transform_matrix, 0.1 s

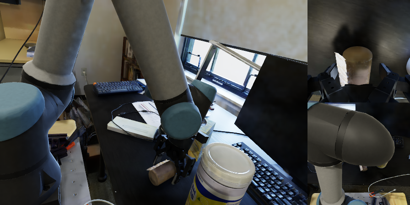R 363 -51 27, -30 -6 -95, 19 -98 0, 79. Camera 85 -367 448, 48 77 -41, 87 -46 14
matrix: 0.933 0.193 -0.303 0.363 0.184 -0.981 -0.060 -0.051 -0.309 0.000 -0.951 0.027; gripper: 0.079

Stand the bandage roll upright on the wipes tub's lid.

matrix: 0.933 0.193 -0.305 0.362 0.183 -0.981 -0.059 -0.052 -0.311 -0.001 -0.950 0.026; gripper: 0.075
